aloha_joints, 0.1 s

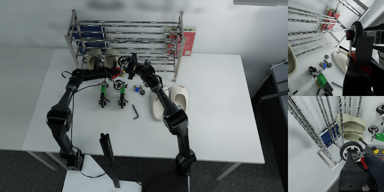R joints 33 111 -116 8 42 116, 456 37 325, 62 58 -54, -72 14 -68, 32. L joints -4 98 -81 -75 54 57, 433 91 290, 46 -82 -34, -64 -57 52, 23. Camera -349 -123 1351, 51 4 -86, 6 -100 -1
[-0.075, 1.705, -1.420, -1.314, 0.941, 0.999, 0.23, 0.570, 1.931, -2.024, 0.142, 0.740, 2.023, 0.33]

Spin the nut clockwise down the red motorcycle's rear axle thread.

[-0.071, 1.707, -1.415, -1.311, 0.930, 1.000, 0.00, 0.565, 1.875, -1.984, 0.160, 0.736, 2.011, 0.33]
